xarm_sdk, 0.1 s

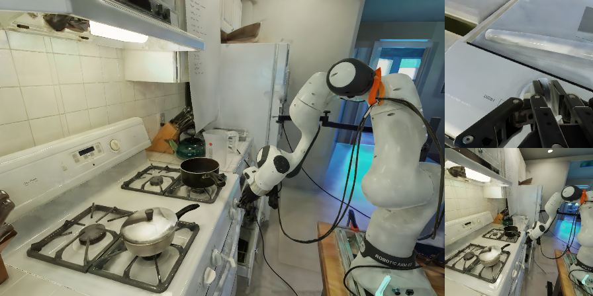R 488 -227 -66, 47 -32 -82, -14 90 -42, 11. Camera 322 636 520, 28 -90 -33, -95 -31 4
arm.set_servo_cartesian([487.7, -226.8, -66.4, -152.7, 22.3, -160.3])
arm.set_gripper_position(115)

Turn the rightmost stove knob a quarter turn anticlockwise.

arm.set_servo_cartesian([489.7, -226.9, -67.9, -136.9, 19.0, -150.6])
arm.set_gripper_position(5)
